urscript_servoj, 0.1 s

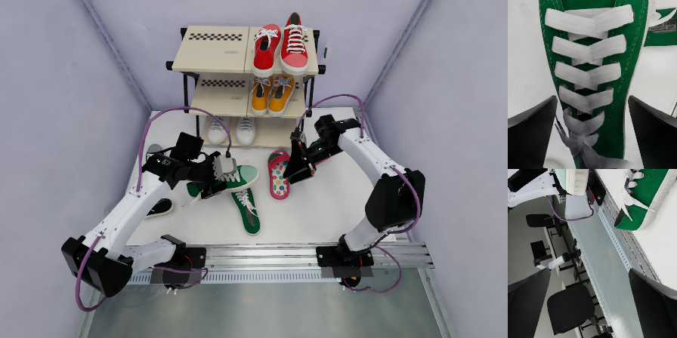R joints 13 96 81 -76 -65 -7, 220 -97 222, -22 88 -42, 21 -38 -90, 87. L joints -25 68 64 -56 25 47, 223 150 183, 24 -57 -78, -97 -23 -13, 77. Camera -113 16 849, 50 1 -86, -1 -100 -1
servoj([0.2225, 1.6762, 1.4149, -1.3192, -1.1392, -0.1239]) # right
rq_move(3) # right
servoj([-0.4360, 1.1857, 1.1205, -0.9770, 0.4336, 0.8275]) # left
rq_move(32) # left

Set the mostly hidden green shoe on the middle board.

servoj([0.2496, 1.6841, 1.3860, -1.3264, -1.2622, -0.0013]) # right
rq_move(1) # right
servoj([-0.4636, 1.1811, 1.1786, -1.0064, 0.5160, 0.8983]) # left
rq_move(149) # left
